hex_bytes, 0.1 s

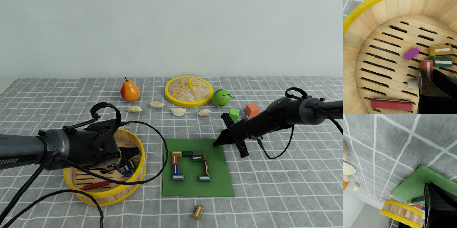R 153 488 380, -60 79 9, 31 34 -89, 0. L -165 472 297, -15 91 39, 94 0 35, 15. Camera 507, 0 68 73, 100 0 0

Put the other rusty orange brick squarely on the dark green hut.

800800800800800800FFF83283277D7D27D08B6E86
